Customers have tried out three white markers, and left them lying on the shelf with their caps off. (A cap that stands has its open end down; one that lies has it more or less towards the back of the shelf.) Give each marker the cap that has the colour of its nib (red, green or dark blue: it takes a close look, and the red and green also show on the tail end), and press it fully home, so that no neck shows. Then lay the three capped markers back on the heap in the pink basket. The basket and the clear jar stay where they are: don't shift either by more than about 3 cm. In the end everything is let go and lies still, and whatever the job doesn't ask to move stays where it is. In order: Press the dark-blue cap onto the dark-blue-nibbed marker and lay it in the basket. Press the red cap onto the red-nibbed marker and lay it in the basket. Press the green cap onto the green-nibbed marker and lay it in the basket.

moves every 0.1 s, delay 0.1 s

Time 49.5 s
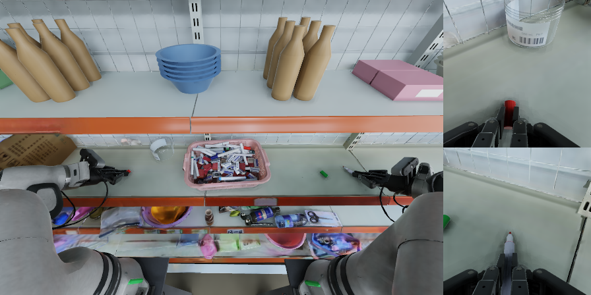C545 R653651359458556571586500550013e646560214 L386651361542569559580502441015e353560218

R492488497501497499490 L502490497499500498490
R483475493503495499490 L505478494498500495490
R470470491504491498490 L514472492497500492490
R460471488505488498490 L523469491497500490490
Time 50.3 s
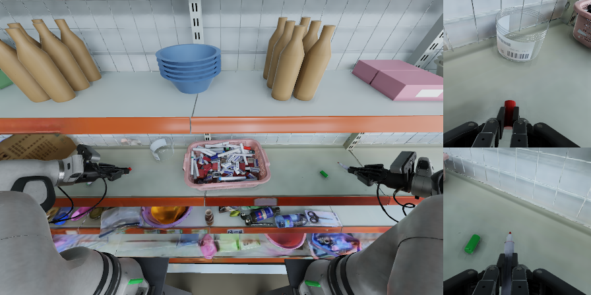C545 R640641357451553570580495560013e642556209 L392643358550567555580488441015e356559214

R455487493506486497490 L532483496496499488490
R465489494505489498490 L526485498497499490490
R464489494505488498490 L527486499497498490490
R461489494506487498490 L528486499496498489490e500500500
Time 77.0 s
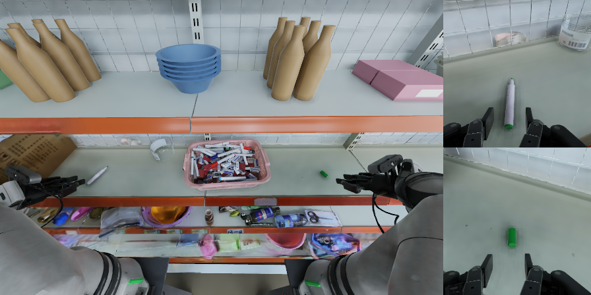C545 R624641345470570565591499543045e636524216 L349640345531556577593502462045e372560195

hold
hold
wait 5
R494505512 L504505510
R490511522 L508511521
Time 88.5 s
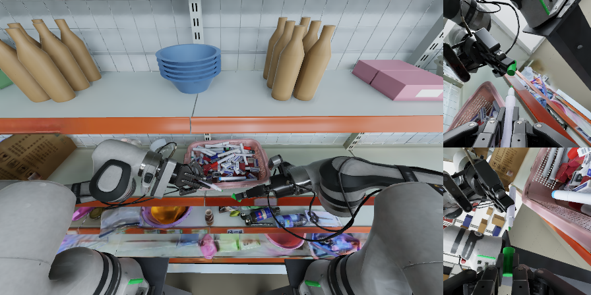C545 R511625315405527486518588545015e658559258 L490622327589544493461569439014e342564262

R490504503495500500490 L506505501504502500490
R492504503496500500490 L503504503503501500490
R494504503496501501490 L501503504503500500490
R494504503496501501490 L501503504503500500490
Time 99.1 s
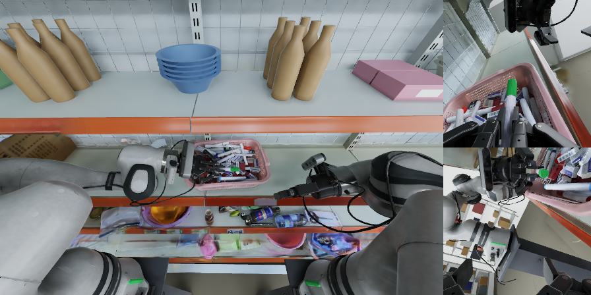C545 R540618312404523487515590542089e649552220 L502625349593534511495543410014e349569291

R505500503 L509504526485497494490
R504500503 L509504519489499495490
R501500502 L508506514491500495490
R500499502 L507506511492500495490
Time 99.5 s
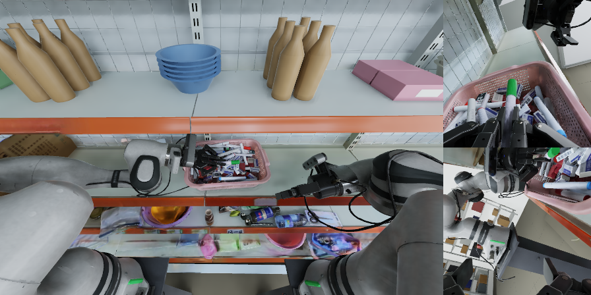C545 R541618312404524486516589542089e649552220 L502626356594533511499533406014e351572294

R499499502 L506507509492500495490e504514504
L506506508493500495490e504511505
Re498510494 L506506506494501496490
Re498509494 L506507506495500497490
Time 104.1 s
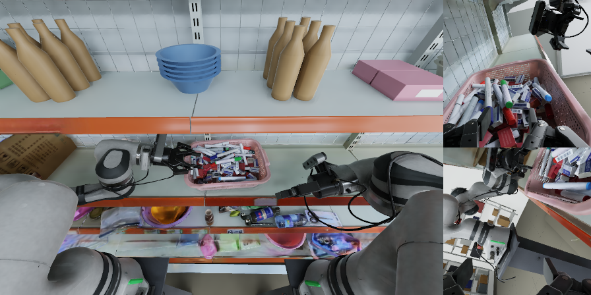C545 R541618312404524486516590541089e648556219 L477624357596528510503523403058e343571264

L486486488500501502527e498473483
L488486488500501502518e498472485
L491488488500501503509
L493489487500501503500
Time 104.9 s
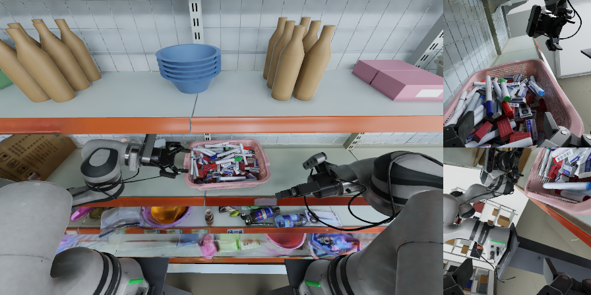C545 R541618312404524486516590541089e648556219 L469622354596527509503523403089e342566256

L500490491e500478498
L503491491500501503500
L503492492500501503500
L504493492500501503500
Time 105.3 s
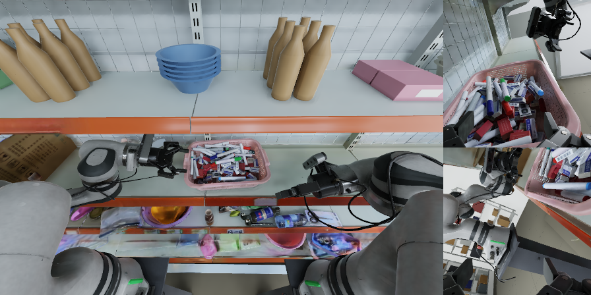C545 R541618312404524486516590541089e648556219 L468621354596527510503523403089e342565255

L504493493500501503500
L503494494
L501496496
hold
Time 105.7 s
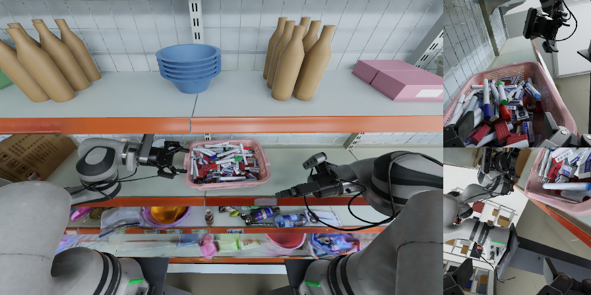C545 R541618312404524486516590541089e648556219 L469619352596528508501524403089e342562255

hold
L500500502
L500499503
L501499503
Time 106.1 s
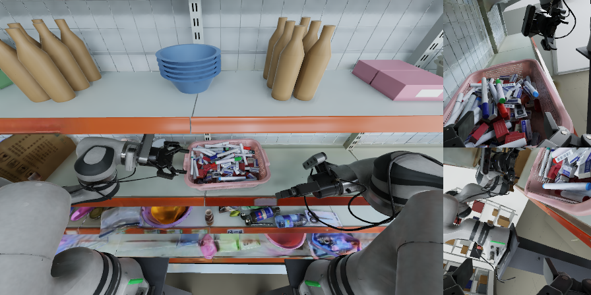C545 R541618312404524486516590541089e648556219 L469619352595530508501524403089e342560255

L501499502
L501499502
L501499502
L501499502
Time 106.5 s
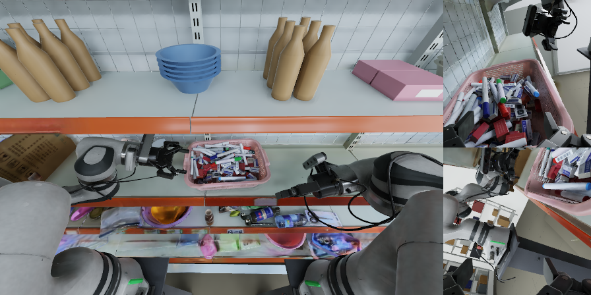C545 R541618312404524486516590541089e648556219 L468619352595530508501523403089e342560255

L501499502
L501499502
L501499502
L501499501
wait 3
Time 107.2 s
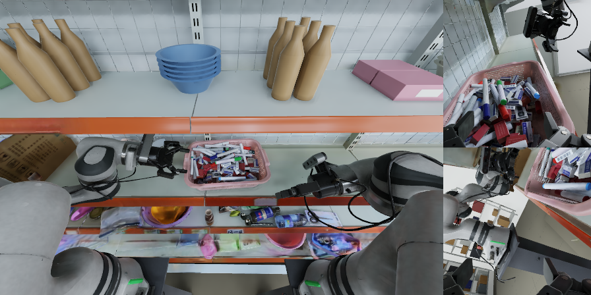C545 R541618312404524486516590541089e648556219 L469619352595529508502523403089e342560255

L499502501
hold
hold
hold
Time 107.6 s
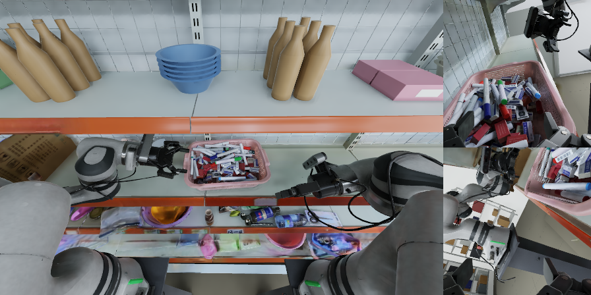C545 R541618312404524486516590541089e648556219 L469619352595529509502523403089e342561255

done
